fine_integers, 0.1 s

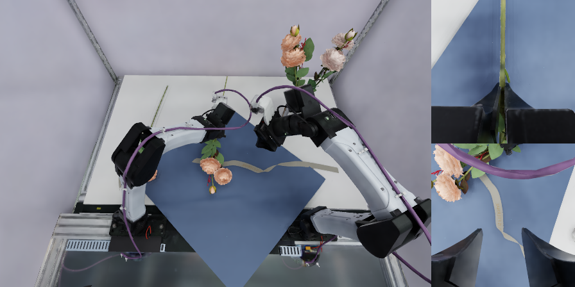R 253 -122 228, 32 62 -72, 89 -46 -1, 50. L 390 27 57, 69 -8 -72, -12 -99 0, 3. Camera -114 15 842, 49 2 -87, 3 -100 -1
25311,-12231,22817,-22244,-13427,-8901,4964,38952,2743,5694,28697,-1649,11494,306

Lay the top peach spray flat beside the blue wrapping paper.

25354,-12227,22861,-22230,-13422,-8956,4993,40013,2987,3750,28773,-873,12348,0
